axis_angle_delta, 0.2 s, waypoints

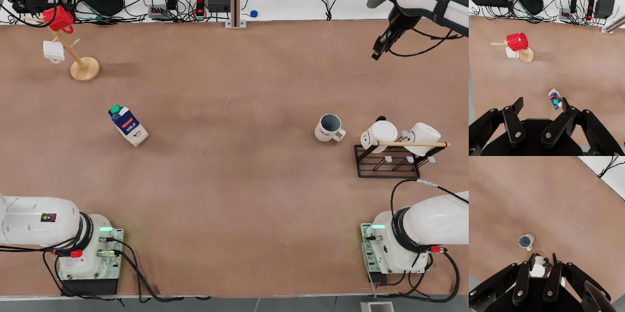R 502 -433 347, -3 0 -100, 65 -76 -2, 44. L 546 515 470, 2 -4 -100, 7 -100 4, 89. Camera -102 18 1036, 36 0 -93, -1 -100 -1

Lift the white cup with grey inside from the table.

right position: -3.5 3.5 -6.0; rotation: -0.03 -0.07 1.00 20.0
